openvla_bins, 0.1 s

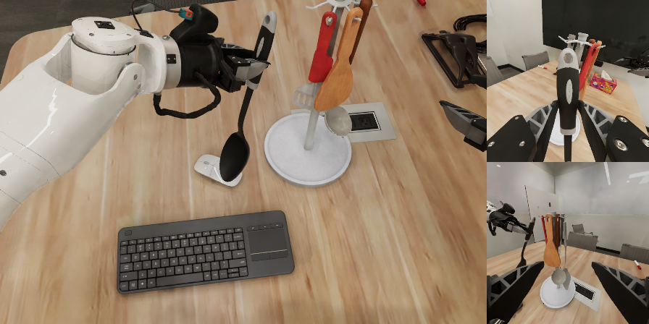R 330 -99 609, -62 -54 56, 77 -53 34, 82. L 20 -164 660, 82 -15 56, 52 61 -59, 30. Camera 800, 0 -55 -84

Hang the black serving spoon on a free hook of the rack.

128 128 128 128 128 128 255 133 124 125 138 132 134 0
